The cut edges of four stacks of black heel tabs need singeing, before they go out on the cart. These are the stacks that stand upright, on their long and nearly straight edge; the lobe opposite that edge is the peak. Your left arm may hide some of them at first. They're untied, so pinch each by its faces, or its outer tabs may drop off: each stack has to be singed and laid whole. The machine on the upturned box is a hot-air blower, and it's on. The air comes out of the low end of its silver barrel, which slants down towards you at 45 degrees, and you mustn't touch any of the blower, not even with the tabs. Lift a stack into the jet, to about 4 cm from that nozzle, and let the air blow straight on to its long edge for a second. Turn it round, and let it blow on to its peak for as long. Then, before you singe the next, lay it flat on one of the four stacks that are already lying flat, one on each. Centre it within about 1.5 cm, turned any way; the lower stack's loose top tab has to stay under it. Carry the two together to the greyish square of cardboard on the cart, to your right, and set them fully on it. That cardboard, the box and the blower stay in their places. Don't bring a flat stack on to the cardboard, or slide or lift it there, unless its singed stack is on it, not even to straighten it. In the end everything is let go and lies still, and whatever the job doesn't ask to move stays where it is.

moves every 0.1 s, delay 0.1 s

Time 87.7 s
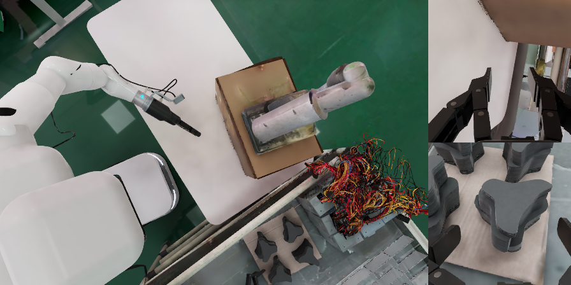C585 R557744141564548559568500426096e468654103 L482778276581537455532407482039e375692312

R506475503
R507473501
R503473497
R501474493500501499500
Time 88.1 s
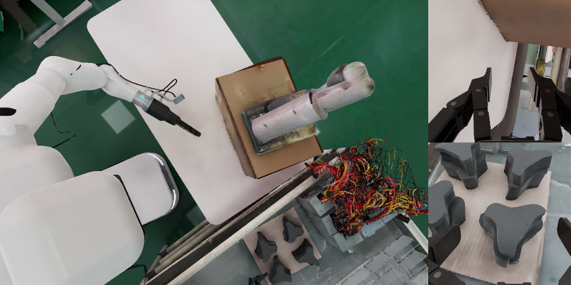C585 R559734142563549560569501427096e466644099 L482778276581537455532407482039e375692312

R499482493
R500488496500502499500
R500494499
R501497499
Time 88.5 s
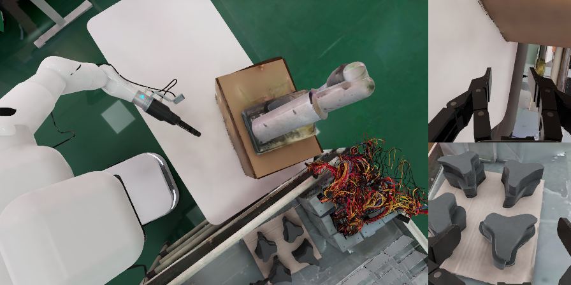C585 R558729141565548559567500426096e463639097 L482778276581537455532407482039e375692312

hold
hold
hold
hold
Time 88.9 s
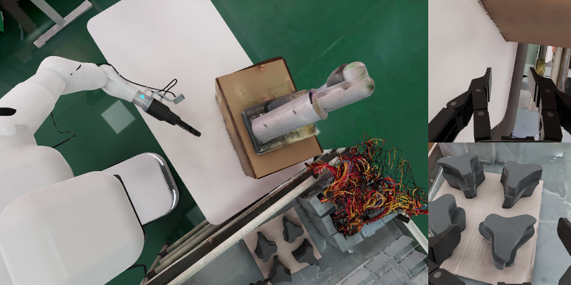C585 R558729141565548559567500426096e463638097 L482778276581537455532407482039e375692312

hold
hold
hold
hold
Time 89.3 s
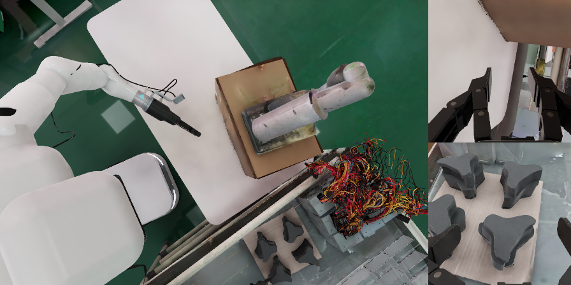C585 R558729141565548559567500426096e463638097 L482778276581537455532407482039e375692312

hold
hold
hold
hold
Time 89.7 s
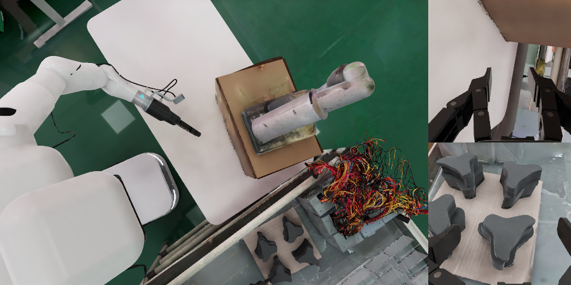C585 R558729141565548559567500426096e463638097 L482778276581537455532407482039e375692312

done
